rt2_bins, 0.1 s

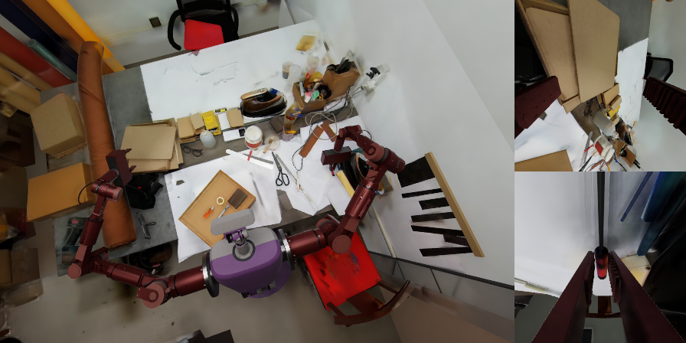R 326 -633 38, -44 6 -90, -11 -99 -1, 14. L 662 466 267, 62 -17 -76, 73 -23 65, 92. Camera 139 -80 1417, 22 -7 -97, -29 -96 0

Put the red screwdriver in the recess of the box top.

0 130 149 134 131 131 123 255 128 128 128 128 128 128 0
